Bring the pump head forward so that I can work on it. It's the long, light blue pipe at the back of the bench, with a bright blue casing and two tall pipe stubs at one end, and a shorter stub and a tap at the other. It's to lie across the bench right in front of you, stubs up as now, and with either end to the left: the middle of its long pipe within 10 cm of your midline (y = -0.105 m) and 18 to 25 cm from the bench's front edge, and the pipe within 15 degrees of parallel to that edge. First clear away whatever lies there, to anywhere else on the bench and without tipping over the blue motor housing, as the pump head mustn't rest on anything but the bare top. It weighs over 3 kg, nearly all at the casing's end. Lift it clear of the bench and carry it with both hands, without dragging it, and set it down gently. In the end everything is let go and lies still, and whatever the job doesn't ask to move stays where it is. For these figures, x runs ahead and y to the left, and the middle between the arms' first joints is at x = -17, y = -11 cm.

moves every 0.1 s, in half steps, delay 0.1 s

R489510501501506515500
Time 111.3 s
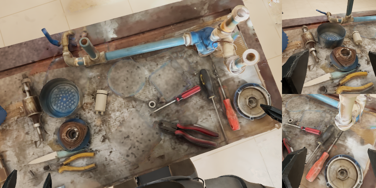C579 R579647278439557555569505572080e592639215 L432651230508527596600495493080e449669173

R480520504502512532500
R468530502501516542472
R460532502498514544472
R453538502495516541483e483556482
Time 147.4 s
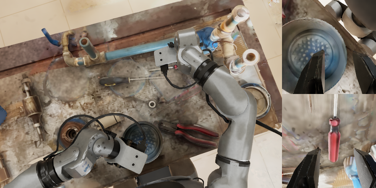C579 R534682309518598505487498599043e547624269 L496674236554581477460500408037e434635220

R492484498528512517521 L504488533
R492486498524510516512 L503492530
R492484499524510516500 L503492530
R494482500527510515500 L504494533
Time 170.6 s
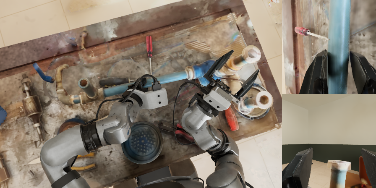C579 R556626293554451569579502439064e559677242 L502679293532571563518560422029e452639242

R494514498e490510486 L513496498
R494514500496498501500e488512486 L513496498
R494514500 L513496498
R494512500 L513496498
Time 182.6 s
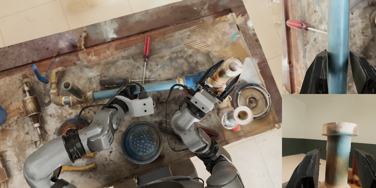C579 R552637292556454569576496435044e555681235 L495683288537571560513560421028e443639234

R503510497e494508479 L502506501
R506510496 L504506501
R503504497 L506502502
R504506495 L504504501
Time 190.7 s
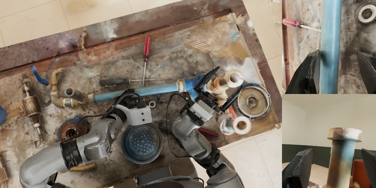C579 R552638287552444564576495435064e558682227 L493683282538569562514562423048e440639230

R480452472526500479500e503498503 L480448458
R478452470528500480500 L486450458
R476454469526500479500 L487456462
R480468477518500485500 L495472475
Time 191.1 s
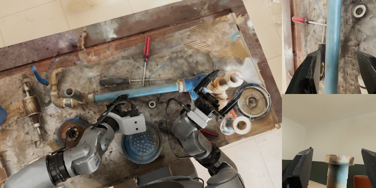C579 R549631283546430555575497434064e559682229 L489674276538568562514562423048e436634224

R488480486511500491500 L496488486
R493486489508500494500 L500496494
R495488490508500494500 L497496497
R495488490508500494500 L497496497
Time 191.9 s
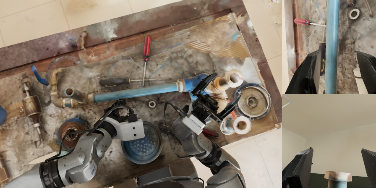C579 R546627280540422549575497434064e561681230 L489670273539569561513562422048e435631220

R494490492506500494500e497502495 L497496497
R498492493506502496500
R499494496 Le501488496
R499496497 Le501488498
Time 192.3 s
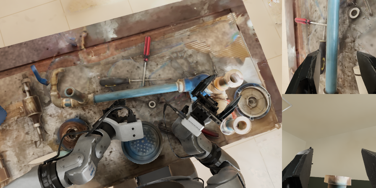C579 R545625278538420547575497434064e560681230 L488670272539568561513562423048e434631219

R499496497 L498504499
R501496498 L496506501
hold
hold
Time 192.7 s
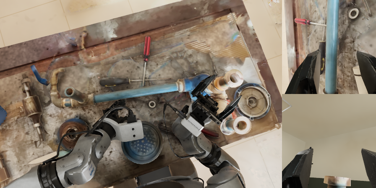C579 R545625278538420546575497434064e560681230 L488670272539569561513561422048e434630219

hold
hold
hold
hold
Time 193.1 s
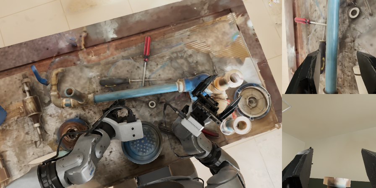C579 R545625278538419545575497433064e560681230 L488670272539569561513561422048e434629219

hold
hold
hold
hold
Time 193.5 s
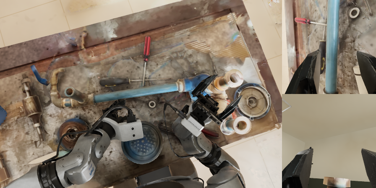C579 R545625278538419545574498433064e560681230 L488670272539569561513562422048e434629219

hold
hold
hold
hold
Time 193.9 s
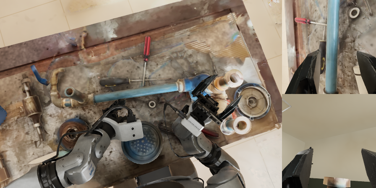C579 R545625278538419545574498433064e560681230 L488670272539569561513562422048e434629219

hold
hold
hold
hold
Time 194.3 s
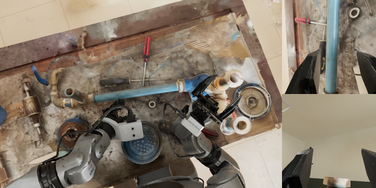C579 R545625278538419545574498433064e560681230 L488670272539569561513562422048e434629219

done
